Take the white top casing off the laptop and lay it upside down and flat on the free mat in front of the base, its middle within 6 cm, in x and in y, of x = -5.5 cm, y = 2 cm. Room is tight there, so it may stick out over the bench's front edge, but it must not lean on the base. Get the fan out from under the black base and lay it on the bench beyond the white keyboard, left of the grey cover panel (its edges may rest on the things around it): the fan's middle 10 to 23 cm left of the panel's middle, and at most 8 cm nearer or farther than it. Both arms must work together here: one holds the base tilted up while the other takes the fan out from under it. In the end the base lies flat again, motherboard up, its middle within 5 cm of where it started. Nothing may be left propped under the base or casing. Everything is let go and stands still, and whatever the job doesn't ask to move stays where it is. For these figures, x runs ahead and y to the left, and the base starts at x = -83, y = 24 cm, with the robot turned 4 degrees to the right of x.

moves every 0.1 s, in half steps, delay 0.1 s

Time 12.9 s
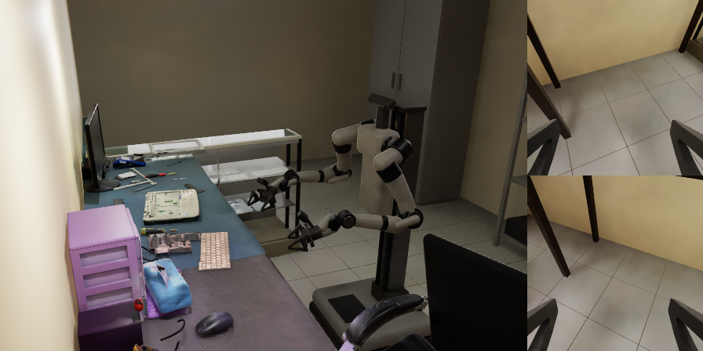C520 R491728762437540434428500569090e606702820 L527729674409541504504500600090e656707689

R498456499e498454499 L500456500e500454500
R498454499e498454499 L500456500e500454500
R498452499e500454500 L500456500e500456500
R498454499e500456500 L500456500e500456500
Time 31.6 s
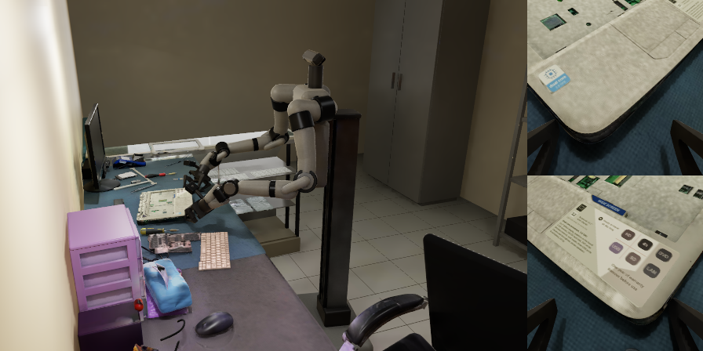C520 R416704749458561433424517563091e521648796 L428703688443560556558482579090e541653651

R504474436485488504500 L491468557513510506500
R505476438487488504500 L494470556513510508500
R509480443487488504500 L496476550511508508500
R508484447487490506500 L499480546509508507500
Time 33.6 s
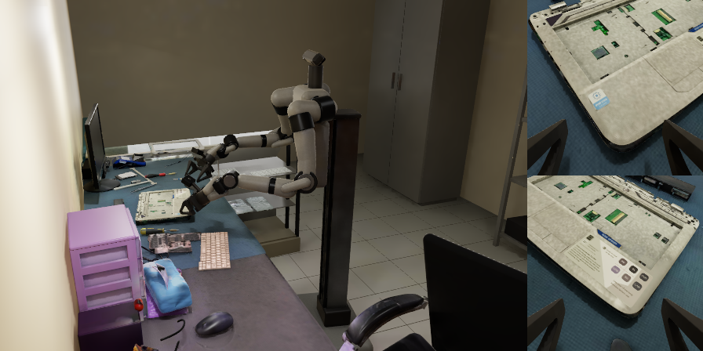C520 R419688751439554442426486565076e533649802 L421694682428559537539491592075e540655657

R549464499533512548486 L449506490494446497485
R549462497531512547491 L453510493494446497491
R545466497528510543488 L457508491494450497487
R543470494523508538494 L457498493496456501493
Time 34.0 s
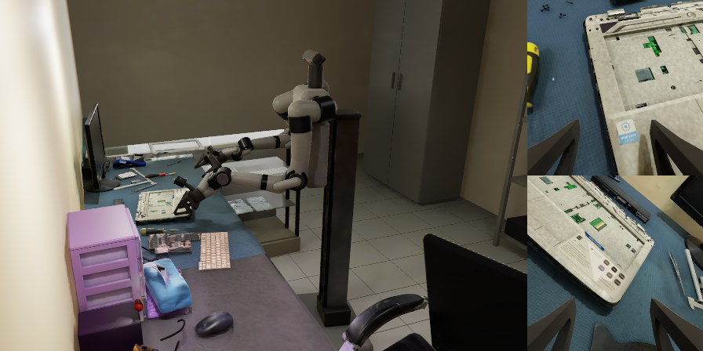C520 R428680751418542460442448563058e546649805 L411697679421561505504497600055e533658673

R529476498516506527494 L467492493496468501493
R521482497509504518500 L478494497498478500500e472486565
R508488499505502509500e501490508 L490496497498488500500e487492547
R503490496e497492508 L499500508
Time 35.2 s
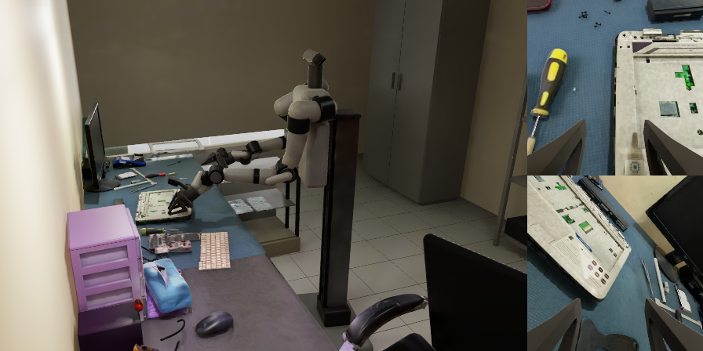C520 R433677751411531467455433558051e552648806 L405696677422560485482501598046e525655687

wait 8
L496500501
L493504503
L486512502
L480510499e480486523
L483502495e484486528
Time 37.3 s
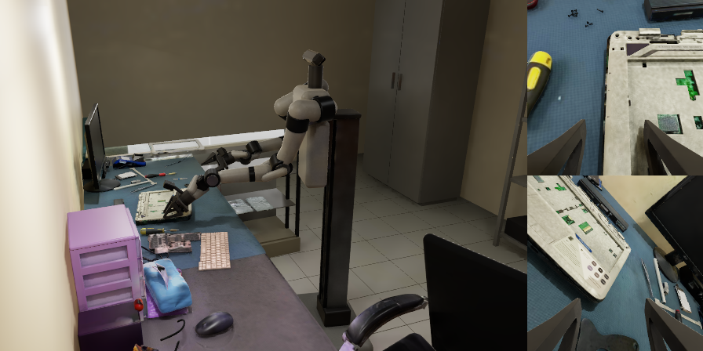C520 R433677751411531467455433559051e552648806 L400702679421560486483500599046e519651693

L499506496
L501506496
L503506494
L503506494
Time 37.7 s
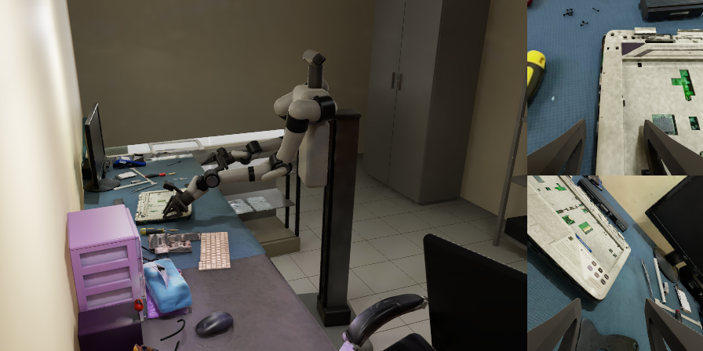C520 R433677751411531467455433559051e552648806 L399702679421559486483499599046e519651693

L503506494
L503506494
L503506494
L505506495
L505506495
L503506494
L503500494
L503496496
L502494498500500498460
L502498498500502498460
L503498496498500500469
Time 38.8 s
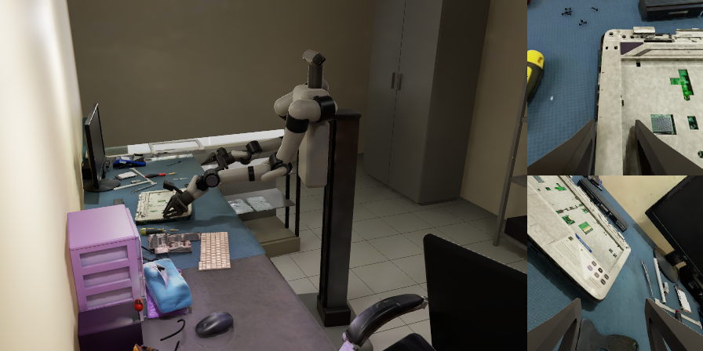C520 R433677751411531467455433559051e552648806 L399702679421560487483499599025e519651693

L502498498498500500483
L503498496498500500483
L503498496500500500483
L503496496
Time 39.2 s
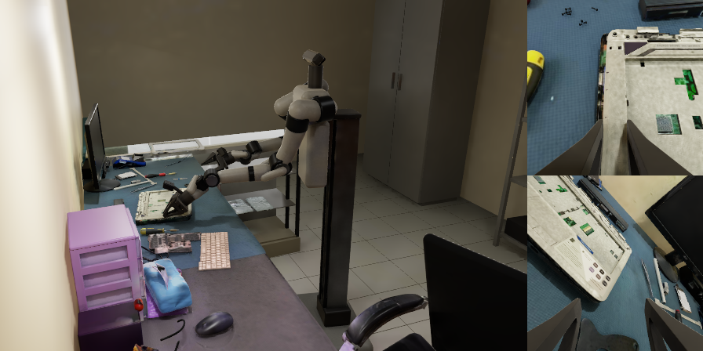C520 R433677751411531467455433559051e552648806 L400702679421560487483499599019e519651693

L502492498
R500498498 L500484498
L500476498
R502496488509502505500 L499460504e506500515
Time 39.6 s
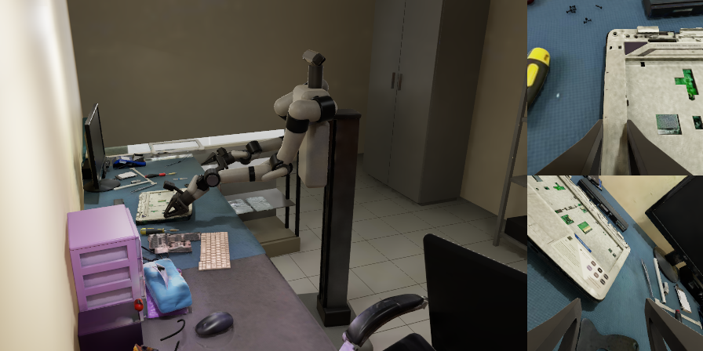C520 R433677751411531467455433559051e551648806 L401701678422561487483500598019e520651694

R501492478517504511500 L501446506e509500520
R502486460528506518500 L504432513
R499478453537508526500 L505426519
R499476441540508528500 L508420515
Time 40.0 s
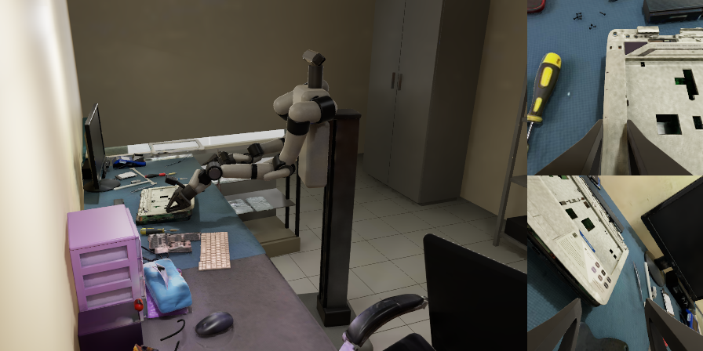C520 R435675742407525474465419546051e548650803 L404692679423562486483500599019e523653696

R496478445544510531500e476530444 L512422512
R495476439544510533500e478532434 L514424512
R497480437542512529500 L515426510
R499482439539510526500 L515432508
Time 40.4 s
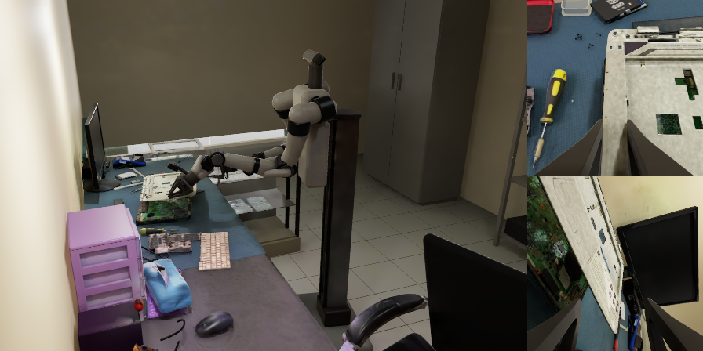C520 R436672732402513485484404522051e544654795 L406680681422561487483499599019e525654697

R496474449535508525500 L511434508
R495480467524506518500e488514458 L507450505
R495488477515504510500e501512466 L504462503e498492516
R497500491508504503500 L500478498e498492514
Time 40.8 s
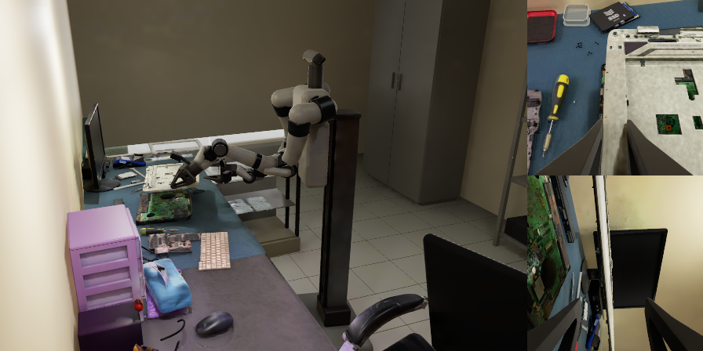C520 R436668723400500491500400502051e539657786 L409671682422561487484500599019e526654698

R501506496 L497484506
L493482509
L493482509
R500504500 L493482509
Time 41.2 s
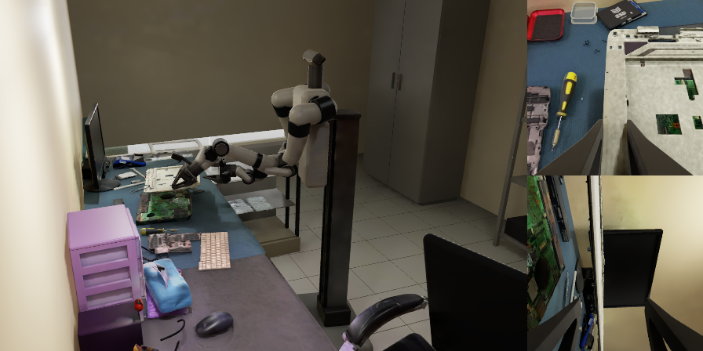C520 R436668722400498492502400500051e539658784 L410672681423562485482501598019e526654699

R500504500 L493482507
L495484505
L496488501
L495490503
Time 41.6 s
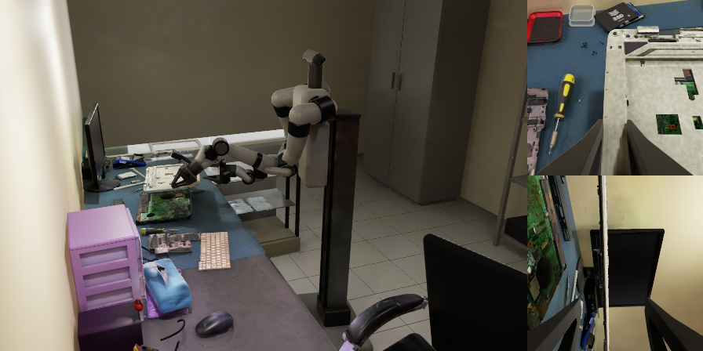C520 R436669722400499492501400500051e539658784 L410671682422561486483500598019e526654699

L498492502
L500496502
L500498500
hold
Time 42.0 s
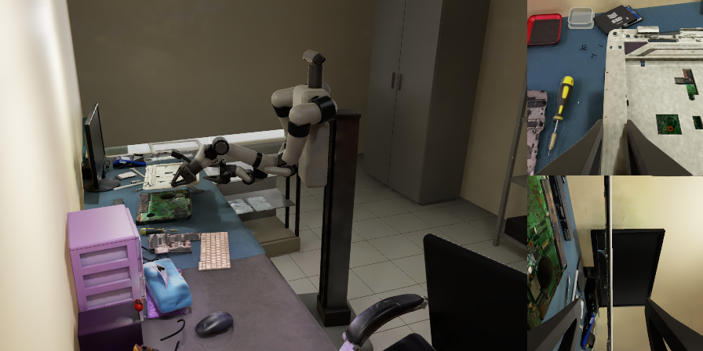C520 R436669722400499492501400500051e539658783 L409670682422561487483500599019e526654700

hold
R492498499500502500500
R486500498500506500500
R468498495500512500494
R456492493500514502494
R462486494498510502500
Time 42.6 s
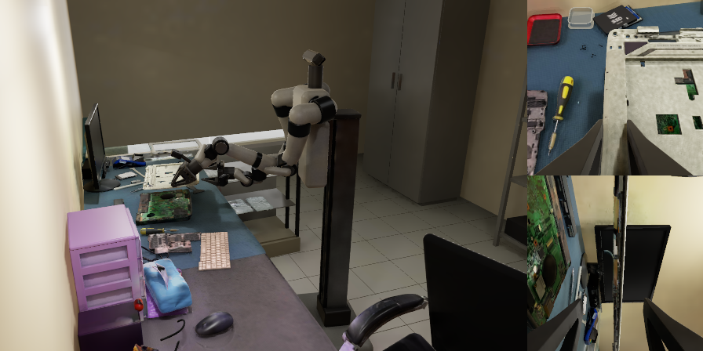C520 R433671721400501497499400499047e538659780 L409670682422561487483500599019e526654700

R468486499499510504484
R472492500500510502484e494506463
R474494500500508502492e496506463
R480494497498506502500
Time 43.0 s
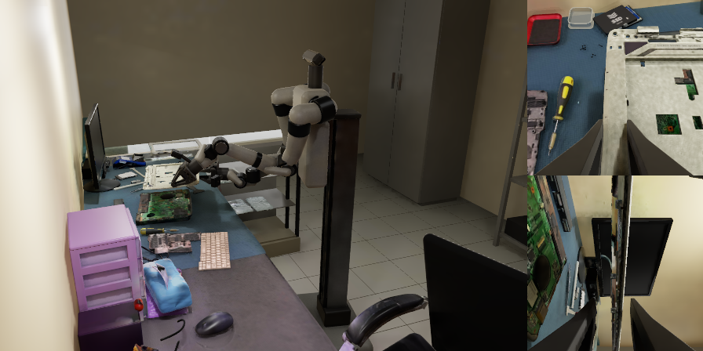C520 R426670721400500505500400500028e534661772 L409670682422561487483500599019e526654700

R484498496500506500500
R486494498
R484490502500504502482
R481492503500506502482
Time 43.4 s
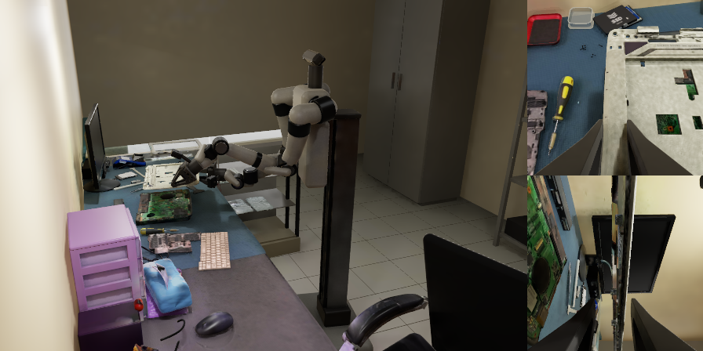C520 R424671719400501508499400500021e533661768 L409670682422561487483500599019e526654700

R483492504500504502490
R490492502500502502492
R495494503500502502492
R496494501500500502494
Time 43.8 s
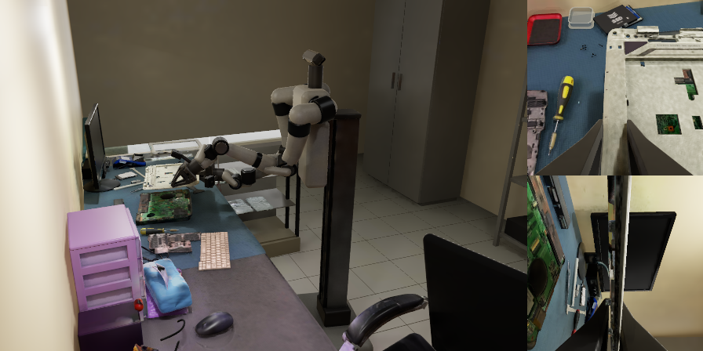C520 R423671719400501510500400500007e532661766 L409670682422561486483500599019e526654699

R495494503500500502494
R497494504502500502494
R497494504
R497494504
R498494502
R498494502
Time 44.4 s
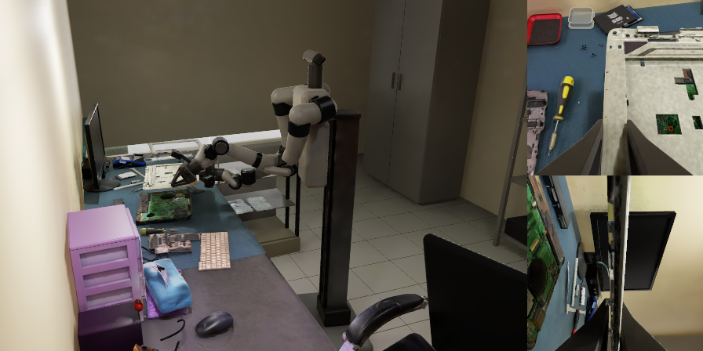C520 R422671720401500510500400500007e532661766 L409670682422561487483500599019e526654699

R498494502
R498494502
R498494502
R498494500
R498494500 L500498500498498500508
R498496500
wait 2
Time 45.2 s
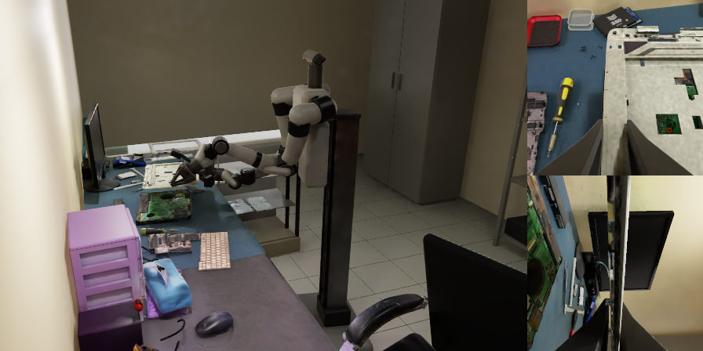C520 R422670720401499510501400500007e532661766 L409669683421560487483499599019e526653700

hold
L502502500500500498517
L502500500500500498517
L503492496498498498516
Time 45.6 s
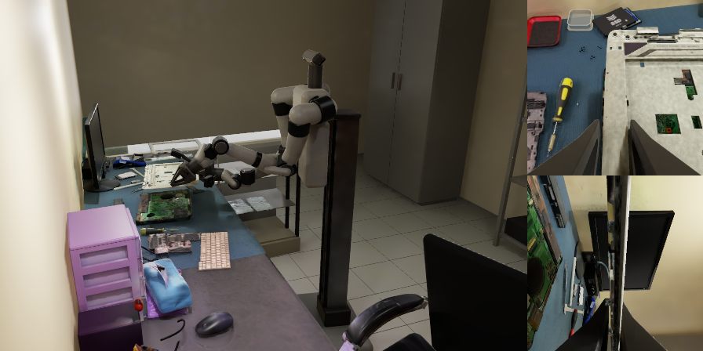C520 R422671720401499511501400499007e532661766 L409669683421560487483499599029e526653700

R503496496 L503484494500498498507
R501496496 L508468473
R500496498 L514458449
R500494500494498499495 L522462422498502502500
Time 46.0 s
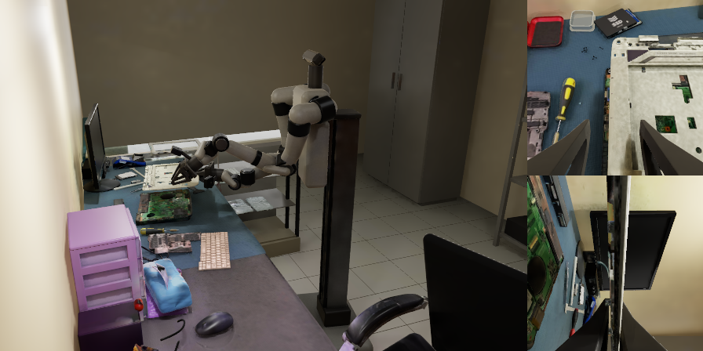C520 R422671720401500511500400499007e532661766 L410663680421560487483498599040e525654697

R502494502490494500494 L531476400498504500500
R501490506478486501494e532506513 L535492400498510500491
R502488516467480503495e543508523 L534496412498514502491
R505484523451472505494 L533508432498522502484
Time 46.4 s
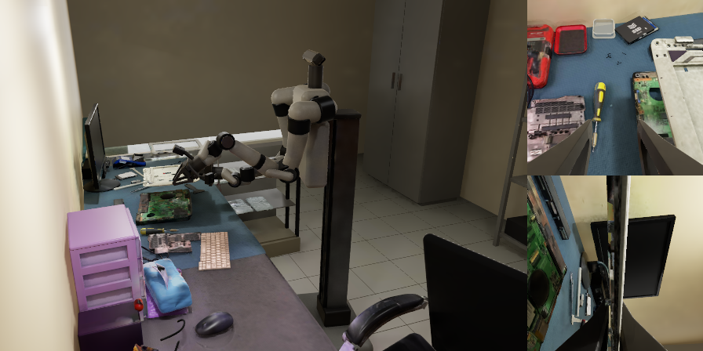C520 R421669720400501503500401512007e535662768 L415660663420560491488498599033e527656686

R509482520441464503494 L533514442498526500490
R508476528439464505495 L532516448496528501484
R507476523439464505495e540504514 L532516448495526503490
R506480527439462499494e538504504 L529518458498522502492
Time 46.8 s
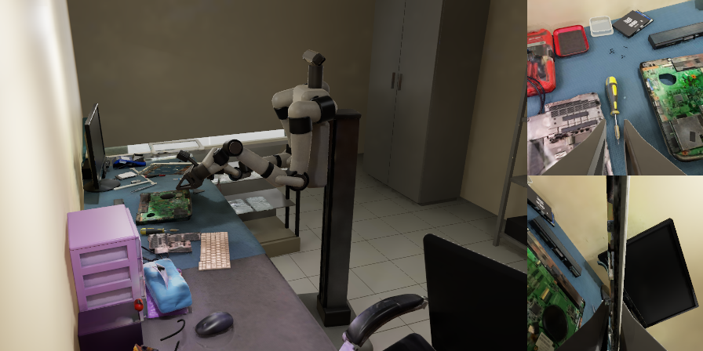C520 R422665724403494478494413550007e542662775 L421662653419558505505499600011e535659671

R506484529439462491495 L525520465500518500500
R507482531442458485495 L515508480500512500496
R505480535444456481495 L510508485498506500500
R503488545449456476494 L505504493
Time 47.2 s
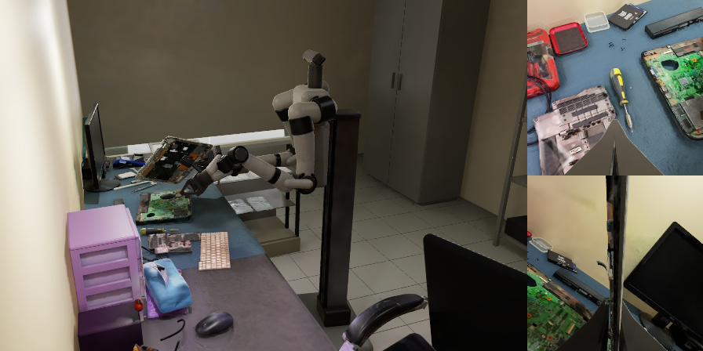C520 R422661730411485456471443577007e546662779 L425664647419557513516500599000e541659664

R504490541449454474495 L505504497
R504488543449454474495 L505504497
R503486545449454474495 L505504497500502498500
R508492540452458468495 L504508499500506498500
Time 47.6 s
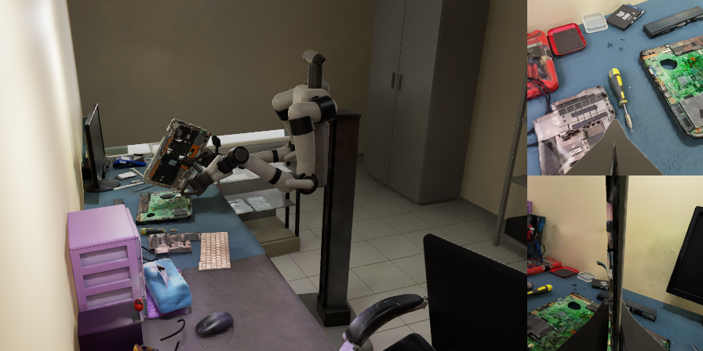C520 R423660740428479433434488574007e544659788 L425665647419557514517500599000e541659663

R512498538453464463495 L506510501500508498500
R521512532456468455495 L505516505500510500500
R528524531459472449494 L507522509500514498500
R532532527460474445495 L509528509500516498500
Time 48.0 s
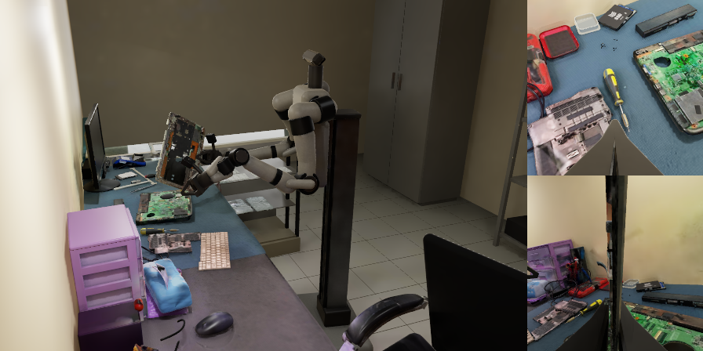C520 R426661746437476426422526558007e544656795 L425666648420557519523500597000e543659662

R535528524460474445495 L509526509500516498500
R541532520462476446495 L508532513500516498500
R545536521462478444494 L505536517500520498500
R556548515463480438494 L504542525500524498500e514490476
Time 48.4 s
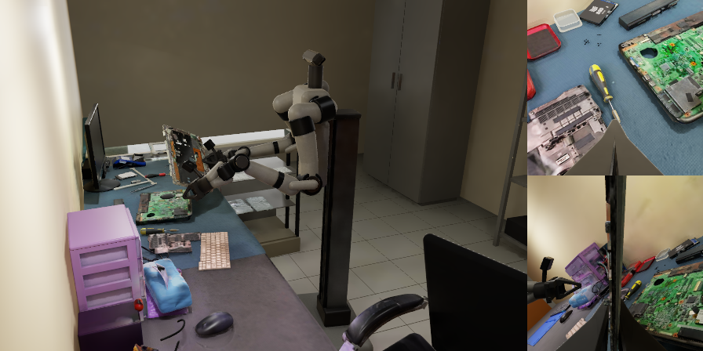C520 R434668750442479421437572527007e548652801 L426672652423557530536500593000e545658659

R565556512465484436495 L502546527500524498500
R569562511471488437495 L502546529498524498500
R570564507473490437495 L502542529500524498500
R572560491480498448495 L501530522500520498500
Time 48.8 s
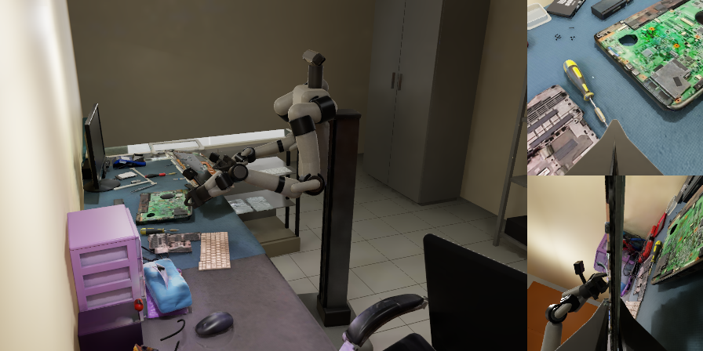C520 R445678751443485419468595505007e552650804 L426680657429557541549500587000e547657656

R574558477484506459495 L498520514500514500500
R584554456490516472495e592518451 L497506508500508500500
R588552441497522481494e607516435 L500504502
R582548438500528488495
